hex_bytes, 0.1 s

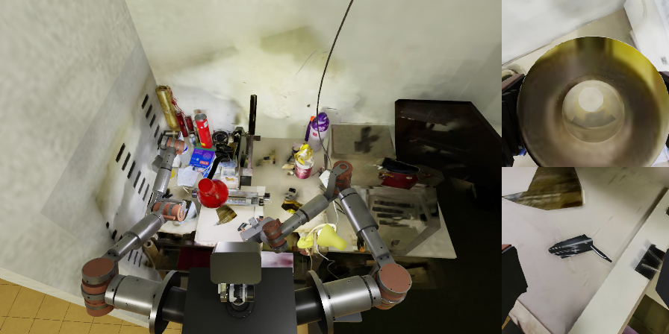R -25 1173 502, -37 73 58, 85 0 53, 71. L -486 1261 877, -27 95 17, 50 -2 86, 62. Camera 1373, -2 82 57, 100 2 0

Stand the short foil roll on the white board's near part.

8008008008008008000007C386B76775A77C8E235B
